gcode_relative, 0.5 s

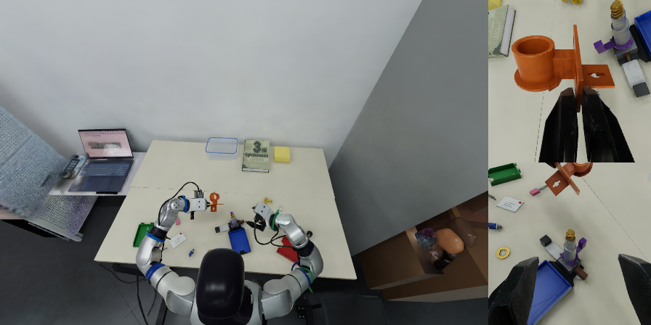R 300 -66 217, 38 78 -50, 90 -43 1, 60. L 359 126 193, 37 -64 -68, -90 -5 -44, 3. Camera -48 -63 1021, 62 3 -79, 2 -100 -2

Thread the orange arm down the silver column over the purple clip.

T1 G91 G1 X0.0 Y0.0 Z0.0 A0.0 B0.0 C0.0 S60.0
T2 G91 G1 X-29.4 Y-41.8 Z0.3 A-16.6 B9.1 C1.8 S0.0
